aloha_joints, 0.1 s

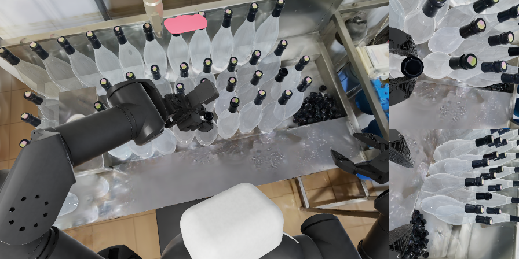R joints 23 -25 -71 -151 4 74 97, 266 -441 198, 74 32 -59, 40 -92 0, 92. L joints 33 161 39 -114 117 19 -17, 414 -44 183, 11 -55 -83, -97 -22 2, 31. Camera 157 47 944, 29 -5 -96, -16 -99 0
[0.575, 2.801, 0.679, -1.987, 2.045, 0.326, -0.303, 0.33, 0.397, -0.432, -1.241, -2.641, 0.074, 1.295, 1.702, 1.00]

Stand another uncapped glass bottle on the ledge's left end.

[0.523, 2.798, 0.706, -1.962, 2.078, 0.362, -0.333, 0.00, 0.397, -0.432, -1.241, -2.641, 0.074, 1.295, 1.702, 1.00]
